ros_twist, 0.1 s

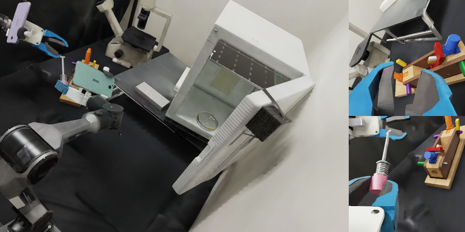R 323 -15 226, 33 85 -40, 73 -50 -46, 26. L 489 178 207, 69 -61 -38, -66 -33 -67, 35. Camera -174 -509 867, 74 13 -66, 47 -80 37

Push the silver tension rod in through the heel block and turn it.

right_twist: {linear: {x: 0.000, y: 0.000, z: 0.000}, angular: {x: -0.62, y: -1.63, z: 0.77}}
right_gripper: {position: 0.009}
left_twist: {linear: {x: 0.112, y: 0.024, z: -0.052}, angular: {x: -0.40, y: 0.50, z: 0.29}}
left_gripper: {position: 0.041}
